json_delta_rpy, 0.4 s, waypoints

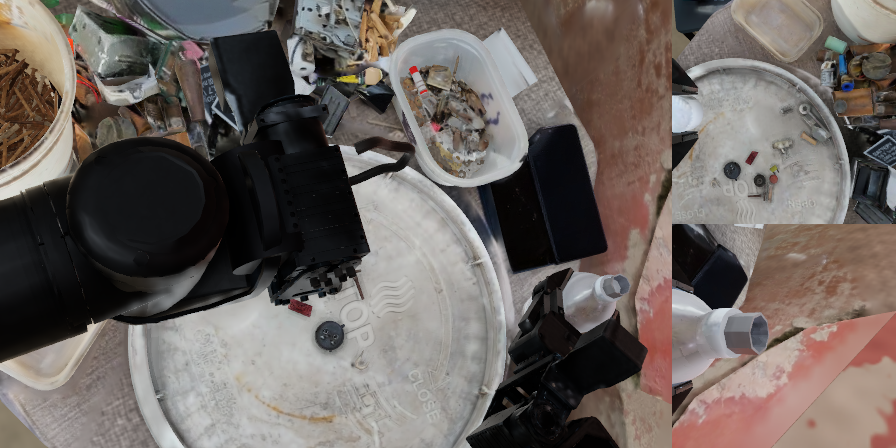R 156 -379 96, 40 -86 -31, -91 -42 0, 63. L 298 -1 263, 0 0 -100, -17 -99 0, 28. Camera 208 130 864, 16 -33 -93, -40 -88 24

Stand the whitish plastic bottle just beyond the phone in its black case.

{"right": {"position": {"x": 22.0, "y": 31.7, "z": 48.0}, "rotation": {"roll": -0.2, "pitch": -0.5, "yaw": 0.1}, "grip": 0.21}, "left": {"position": {"x": 0.2, "y": 0.2, "z": -0.1}, "grip": 0.00}}
